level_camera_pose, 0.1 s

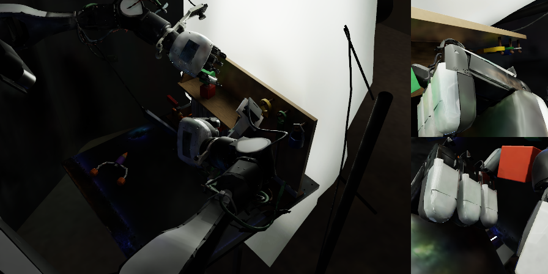R 33 587 616, 24 90 36, 83 0 -55, 28, tips 37 97 65, 38 43 71, 24 73 2, 39 70 -12, 51 69 -27. L 2 552 853, 28 90 33, 76 -1 -65, 28, tips 11 -101 87, 10 -47 88, 14 -77 23, 30 -77 13, 48 -76 3. Camera 775, 0 67 75, 100 0 0
R508647404524590536583500445028t500500500i500500500m500500500r500500500l500500500 L500638463528590533576499435028t500500500i500500500m500500500r500500500l500500500

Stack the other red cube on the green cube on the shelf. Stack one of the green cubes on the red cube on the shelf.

R508647404523590536583500445000 L501638463529590532576499435000
